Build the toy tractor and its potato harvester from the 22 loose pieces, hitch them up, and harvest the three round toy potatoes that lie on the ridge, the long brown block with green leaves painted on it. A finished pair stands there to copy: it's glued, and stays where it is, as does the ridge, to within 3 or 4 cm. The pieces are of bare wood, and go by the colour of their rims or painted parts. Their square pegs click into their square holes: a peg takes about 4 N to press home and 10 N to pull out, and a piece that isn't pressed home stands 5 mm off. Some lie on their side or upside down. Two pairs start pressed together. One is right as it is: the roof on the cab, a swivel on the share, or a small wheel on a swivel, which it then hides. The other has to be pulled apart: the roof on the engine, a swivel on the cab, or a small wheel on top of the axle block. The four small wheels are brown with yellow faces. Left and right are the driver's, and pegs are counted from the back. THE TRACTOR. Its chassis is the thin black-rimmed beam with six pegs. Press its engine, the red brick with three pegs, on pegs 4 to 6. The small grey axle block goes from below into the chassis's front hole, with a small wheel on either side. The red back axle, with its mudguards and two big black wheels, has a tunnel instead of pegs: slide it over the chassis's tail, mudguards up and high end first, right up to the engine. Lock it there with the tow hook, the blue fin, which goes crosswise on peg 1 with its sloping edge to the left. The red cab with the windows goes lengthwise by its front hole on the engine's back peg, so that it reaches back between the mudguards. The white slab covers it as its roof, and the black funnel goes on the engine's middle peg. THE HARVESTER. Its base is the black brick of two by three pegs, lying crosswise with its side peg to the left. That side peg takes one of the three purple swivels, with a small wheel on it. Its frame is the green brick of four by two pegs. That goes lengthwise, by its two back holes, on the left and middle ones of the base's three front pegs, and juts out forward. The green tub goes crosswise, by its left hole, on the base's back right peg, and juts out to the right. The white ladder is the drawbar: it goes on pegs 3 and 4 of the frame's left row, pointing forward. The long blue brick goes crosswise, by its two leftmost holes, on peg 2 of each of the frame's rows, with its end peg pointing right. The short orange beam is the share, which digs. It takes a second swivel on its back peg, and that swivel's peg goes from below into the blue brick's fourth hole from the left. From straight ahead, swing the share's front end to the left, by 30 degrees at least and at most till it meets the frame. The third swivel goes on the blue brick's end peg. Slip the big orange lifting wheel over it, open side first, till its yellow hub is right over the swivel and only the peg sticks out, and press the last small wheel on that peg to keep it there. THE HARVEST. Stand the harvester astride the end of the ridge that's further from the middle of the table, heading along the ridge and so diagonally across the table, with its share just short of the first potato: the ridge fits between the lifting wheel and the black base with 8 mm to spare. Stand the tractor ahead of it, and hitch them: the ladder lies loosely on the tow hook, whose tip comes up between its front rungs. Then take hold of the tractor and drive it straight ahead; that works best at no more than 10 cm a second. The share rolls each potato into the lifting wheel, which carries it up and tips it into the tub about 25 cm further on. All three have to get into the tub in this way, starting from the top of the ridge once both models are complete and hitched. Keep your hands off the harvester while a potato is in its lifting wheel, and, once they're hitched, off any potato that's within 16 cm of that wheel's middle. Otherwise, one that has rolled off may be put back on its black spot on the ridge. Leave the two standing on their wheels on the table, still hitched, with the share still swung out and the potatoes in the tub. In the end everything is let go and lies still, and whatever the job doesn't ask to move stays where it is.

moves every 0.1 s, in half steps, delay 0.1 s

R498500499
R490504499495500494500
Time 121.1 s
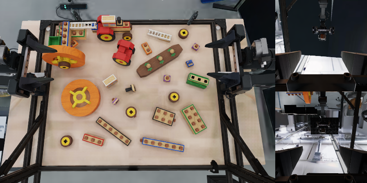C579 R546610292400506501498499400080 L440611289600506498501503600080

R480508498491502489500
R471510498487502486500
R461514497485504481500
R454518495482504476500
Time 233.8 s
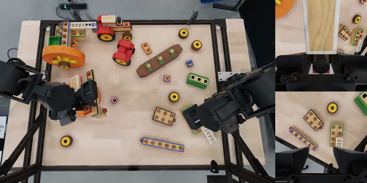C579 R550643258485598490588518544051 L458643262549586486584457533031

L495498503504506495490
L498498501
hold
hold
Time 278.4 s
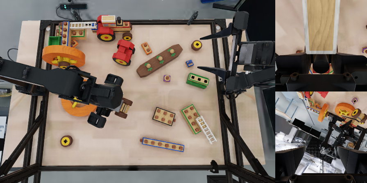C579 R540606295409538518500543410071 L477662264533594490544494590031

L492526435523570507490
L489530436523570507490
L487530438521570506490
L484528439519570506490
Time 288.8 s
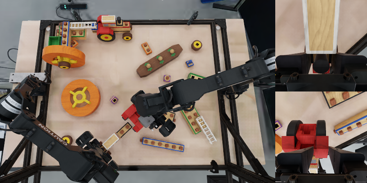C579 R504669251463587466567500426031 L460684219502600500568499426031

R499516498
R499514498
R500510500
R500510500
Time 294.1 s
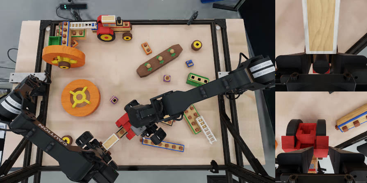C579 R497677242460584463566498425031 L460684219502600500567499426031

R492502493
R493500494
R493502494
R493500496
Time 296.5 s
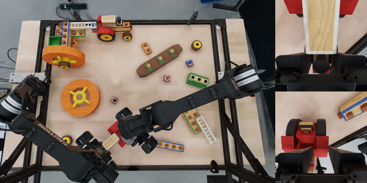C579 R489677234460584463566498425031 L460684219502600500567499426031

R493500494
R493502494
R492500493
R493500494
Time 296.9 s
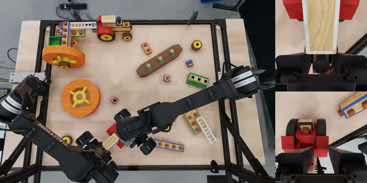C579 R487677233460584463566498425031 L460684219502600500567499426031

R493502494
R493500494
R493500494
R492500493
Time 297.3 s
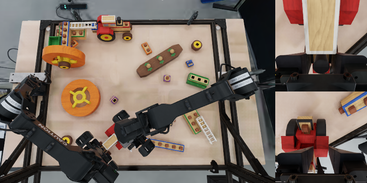C579 R486677232460584463566498425031 L460684219502600500567499426031

R492502493
R493500494
R495502494
R497502497
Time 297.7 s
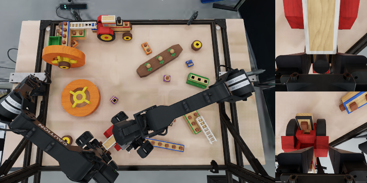C579 R485678231460584463566498425031 L460684219502600500567499426031

hold
hold
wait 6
R498500499 L500504500
R498500499502500499490 L498508499501500502490
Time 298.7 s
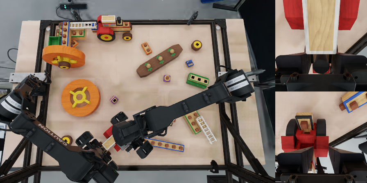C579 R484678230461584464566498425031 L459684219502600500567499426031

R499500498503500497490 L499510502
L500506500
R498500499502500499490 L499510502499500502490
L499510502
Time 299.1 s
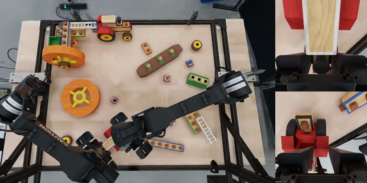C579 R484678230462586465566498425031 L459685219501600500567499426031

R498502499503500497490 L499512502501500504490
R498500499 L500510500
R499502498 L498506499
R498506499 L499504502
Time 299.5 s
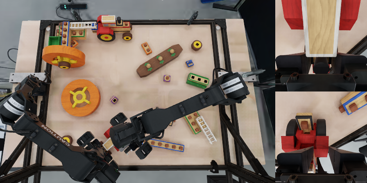C579 R484679230464587466566498425031 L460687219500600500567500426031

R498506499499500502490 L499504502
R500510500501500502490 L499504502
R500512500 L499504502
R502510501 L499504502
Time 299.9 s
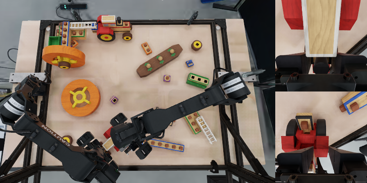C579 R484680230462586466566499425031 L459687218499600499567500426031

R500504500 L499504504
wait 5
L501502504
L501504504
hold
R502502501500498500521
R502502501500500500521
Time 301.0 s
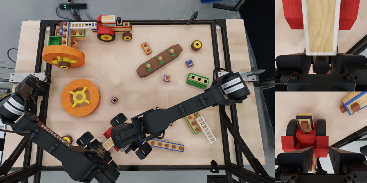C579 R484680230462586466566500425031 L459687218499600499567500426031

R502502501500500500518
hold
hold
R498496501
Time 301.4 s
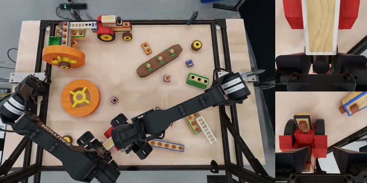C579 R484681230462586466566500425049 L459687219499600500567500426031

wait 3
R511474512500500500505
R523450521500500500505
R518462516
R509490505
R504504501
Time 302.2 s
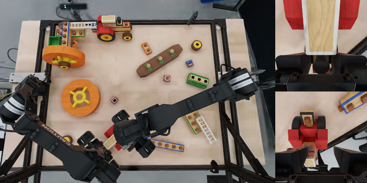C579 R486673232461586466566500425054 L460687219500600500567500426031

R504504501
R502504501
hold
hold
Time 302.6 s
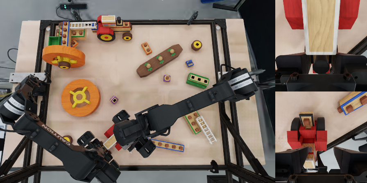C579 R487674232462586466566500425054 L460687219500600500567500426031

hold
R500502513501504498500
R501510546500514494500
R501516596500530485500
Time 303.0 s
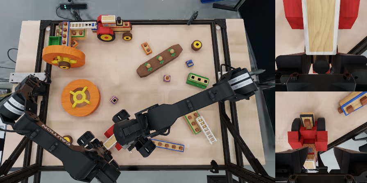C579 R487674234462586467565499424054 L460687219500600500567500426031

R507522640500544477500
R524526674500556471500
R544530696499566468500
R572532709496574463500
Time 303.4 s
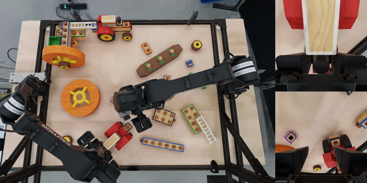C579 R490679263468592478537491407054 L460687219500600500567500426031

R599530708495582461500
R626530695493586460500
R647526672491588460500
R662522643488586461500
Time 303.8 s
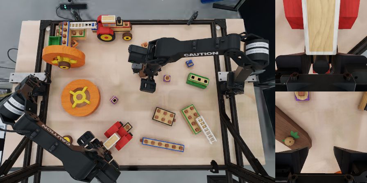C579 R511684303485598489477486404054 L460687219500600500567500426031

R667518614488584463500
R661514583487580465500
R649510554486572469500
R632506533487562473500
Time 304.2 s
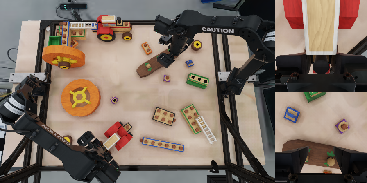C579 R547687326504598483422493438054 L460687219500600500567500426031

R606504514490552478500
R578502504492538483500
R544500498495522490500
R517500499497508495500
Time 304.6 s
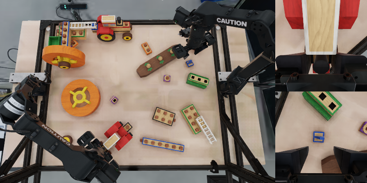C579 R563688328510597476408500461054 L460687219500600500567500426031

hold
hold
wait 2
R502512499500502500500
R503522497
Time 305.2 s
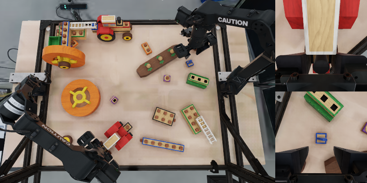C579 R564688327511596475407501462054 L460687219500600500567500426031

R504526493
R502522494500502500500
R502520494
R502518494
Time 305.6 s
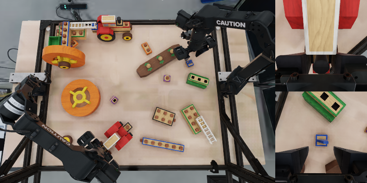C579 R564692326511596476407501464054 L460687219500600500567500426031

R502518494
R501516496
R501514498
R501514496
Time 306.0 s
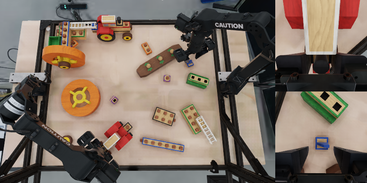C579 R565695325511596475407501464054 L460687219500600500567500426031

R501510498
R499510498
R501508496
R501510496
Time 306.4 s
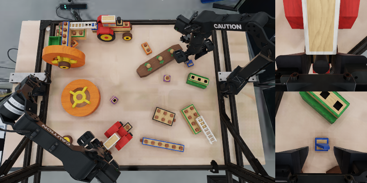C579 R565698325511596475407501464054 L460687219500600500567500426031

R501510496
R501510498
R501508498
R501510498
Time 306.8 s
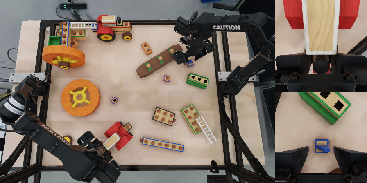C579 R565699324511596475407501464054 L460687219500600500567500426031

R501510498
R501510496
R501510496
R501508498
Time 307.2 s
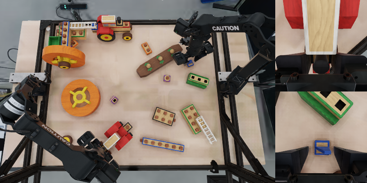C579 R566701324511596475407501464054 L460687219500600500567500426031

R500504500500500500460
R498500499500500500460
R501500498500500500460
R501500498500500500470
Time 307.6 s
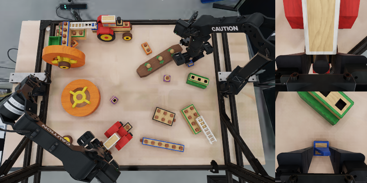C579 R566702324511596475407501464031 L460687219500600500567500426031

R500500500499500502470
R500500500500500500470
hold
hold
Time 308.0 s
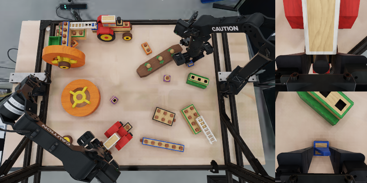C579 R565702323511596475407501464031 L460687219500600500567500426031

hold
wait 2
R498472501
R496442501500502500490
R479434502502508499490
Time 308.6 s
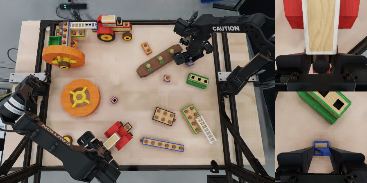C579 R565699324510597476407501464031 L460687219500600500567500426031

R464442502504512499490
R473468500504510499490
R492488500
hold
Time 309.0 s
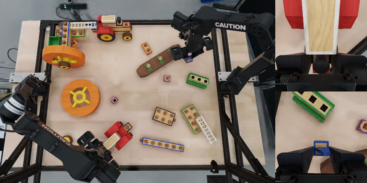C579 R560689324509597478405502470031 L460687219500600500567500426031

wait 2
R496500499
R492498500502502501490
R484498499502506501490
R475496501502508499490
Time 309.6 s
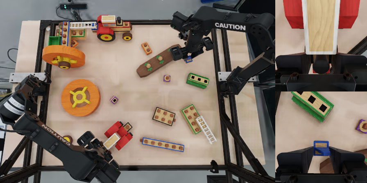C579 R559689324509597478404503471031 L460687219500600500567500426031

R465494500504510499490
R457492498504514499490
R451492496506516500490
R444490492506518500490
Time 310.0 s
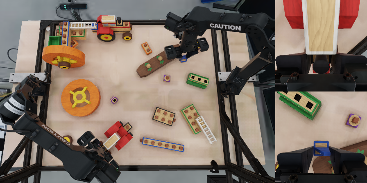C579 R552688324508598481402504478031 L460687219500600500567500426031

R437488488506520500490
R432488482506522500490
R428490475506524500490
R424488469506526502490
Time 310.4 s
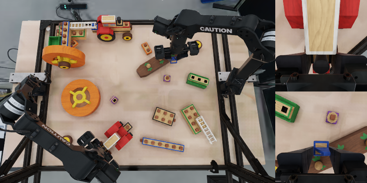C579 R539686321506599485400504492031 L460687219500600500567500426031

R419486464505528504490
R419486455505528504490
R420486447503528503490
R419486441501530504490
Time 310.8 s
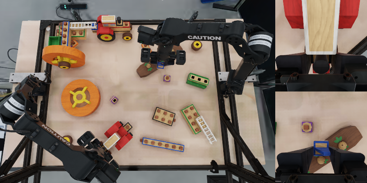C579 R523684313501599488401503511031 L460687219500600500567500426031

R422486433500530506490
R424488424500528506490
R430488419498528506490
R433488416496528505490
